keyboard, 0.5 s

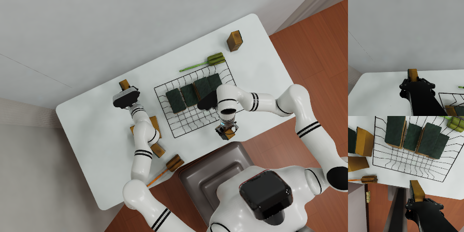R 224 1051 24, 20 94 -27, 79 1 61, 27. L -213 1060 208, -37 69 62, 88 6 47, 24. Camera 1225, 0 100 8, 100 0 0

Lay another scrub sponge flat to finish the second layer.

R> d9 r21 w13 i2 e12 j10 x6 L> d40 r38 s6 e15 j6 x7
